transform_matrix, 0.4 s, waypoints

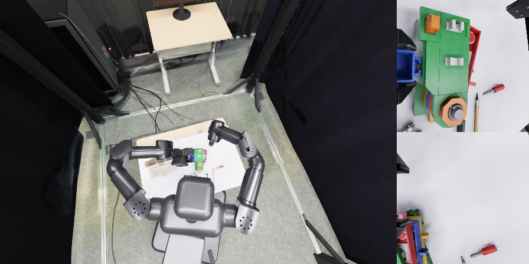R 472 -95 136, -20 9 -98, -96 17 21, 56. L 343 44 79, 6 -61 -79, -100 -9 0, 39. Camera 66 -6 1294, 38 2 -92, 8 -100 2
right matrix: -0.182 -0.963 -0.201 0.472 -0.982 0.167 0.089 -0.095 -0.052 0.214 -0.975 0.136; gripper: 0.056
left matrix: 0.074 -0.996 0.056 0.343 -0.790 -0.093 -0.607 0.044 0.609 0.000 -0.793 0.079; gripper: 0.039

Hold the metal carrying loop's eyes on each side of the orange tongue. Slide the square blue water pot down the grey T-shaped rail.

right matrix: -0.181 -0.963 -0.201 0.472 -0.982 0.167 0.088 -0.095 -0.051 0.213 -0.976 0.136
left matrix: 0.076 -0.996 0.057 0.343 -0.792 -0.095 -0.604 0.045 0.606 0.000 -0.795 0.074; gripper: 0.000
